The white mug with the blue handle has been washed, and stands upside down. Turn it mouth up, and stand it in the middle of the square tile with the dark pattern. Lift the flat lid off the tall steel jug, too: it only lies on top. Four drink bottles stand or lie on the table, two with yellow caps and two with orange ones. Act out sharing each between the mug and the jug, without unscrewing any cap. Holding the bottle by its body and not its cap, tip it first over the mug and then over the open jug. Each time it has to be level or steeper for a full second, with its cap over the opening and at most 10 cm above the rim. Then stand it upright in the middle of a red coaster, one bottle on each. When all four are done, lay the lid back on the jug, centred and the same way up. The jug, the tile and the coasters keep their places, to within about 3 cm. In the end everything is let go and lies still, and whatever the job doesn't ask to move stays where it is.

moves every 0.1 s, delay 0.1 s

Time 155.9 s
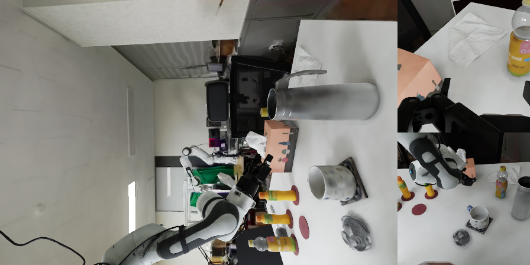C683 R688549196489553416406522526084e654424306

R467518473504515508500
R464520471505517509500
R464520471506517510500
R468518474506516509500
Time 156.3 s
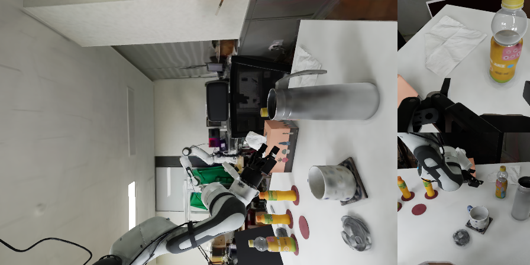C683 R678554189474555421410516541084e655430301

R473516478506514508500
R478514482505513507500
R481512486505511507500
R485510490505510506500
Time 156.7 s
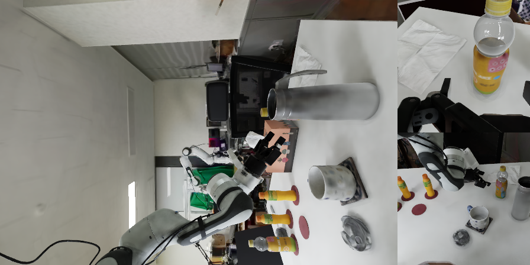C683 R671558183461556427415509552084e655436296

R489507494505507505500
R491506496504506504500
R491505497504505503500
R490505497504505503500
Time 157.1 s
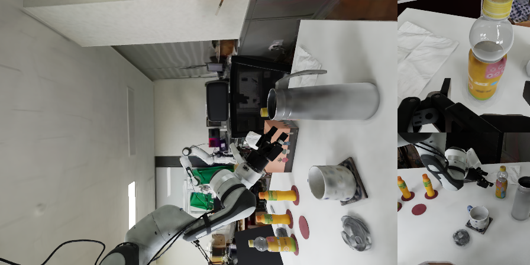C683 R667560179454556431419505558084e656440294

R489506497505505504500
R489506497505506504500
R491506498505505503500
R494505500504504503500
